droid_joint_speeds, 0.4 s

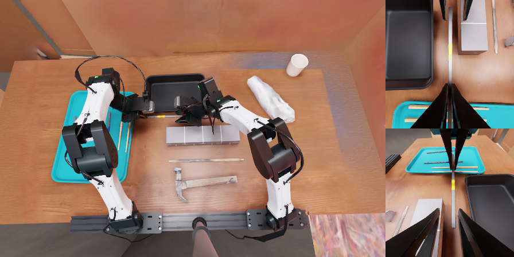R joints 28 123 84 -16 -47 -45, 387 88 96, 0 82 -57, 100 -2 -3, 34. L joints 8 123 97 -70 28 99, 397 224 97, -2 -48 -88, -100 1 2, 7. Camera 30 30 913, 35 0 -94, -3 -100 -1

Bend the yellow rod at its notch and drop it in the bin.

[0.01, 0.06, -0.03, 0.11, -0.01, 0.02, 0.63, 0.00, 0.00, 0.00, 0.00, 0.00, 0.00, 1.00]
